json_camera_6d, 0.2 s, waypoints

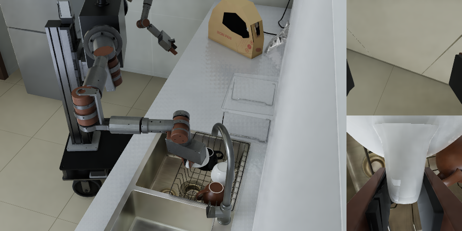R 59 185 1440, 11 63 77, 86 32 -39, 18. L 11 -457 2570, 69 55 47, 3 63 -78, 72. Base. Head -49 40. Camera 1136, 0 -78 -63
{"right": {"position": [0.059, 0.185, 1.440], "rotation": [0.496, -0.706, 0.506, 0.861, 0.323, -0.394], "gripper": 0.018}, "left": {"position": [0.011, -0.457, 2.570], "rotation": [0.724, -0.553, -0.412, 0.034, 0.626, -0.779], "gripper": 0.072}, "base": [0.000, 0.000, 0.000], "head": [-0.849, 0.699]}

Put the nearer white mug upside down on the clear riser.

{"right": {"position": [0.039, 0.102, 1.428], "rotation": [0.466, -0.724, 0.508, 0.876, 0.295, -0.382], "gripper": 0.000}, "left": {"position": [0.012, -0.457, 2.569], "rotation": [0.724, -0.554, -0.412, 0.035, 0.625, -0.780], "gripper": 0.072}, "base": [0.000, 0.000, 0.000], "head": [-0.845, 0.698]}
